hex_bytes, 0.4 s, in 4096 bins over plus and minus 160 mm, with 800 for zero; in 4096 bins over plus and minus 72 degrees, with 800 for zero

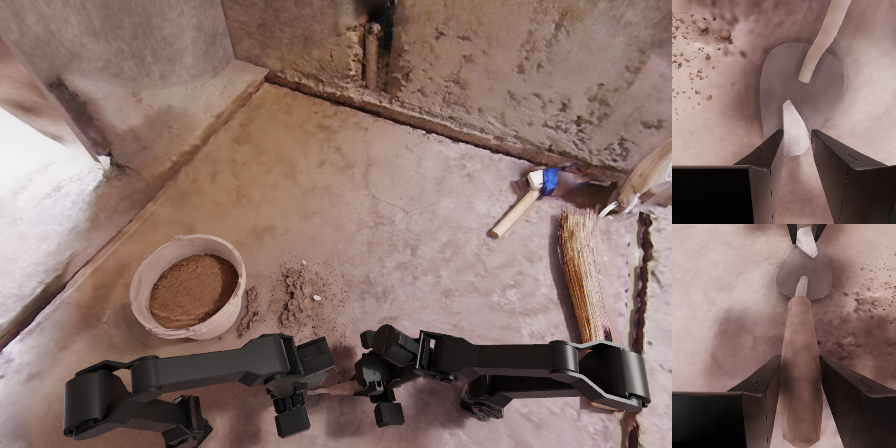R 28 899 190, -68 72 -12, -15 3 99, 23. L -120 899 181, 2 100 0, 30 -1 -96, 16. Camera 943, -2 83 56, 100 2 0

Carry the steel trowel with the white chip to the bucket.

8208067E38057D380AFFF8037FB842800800800FFF
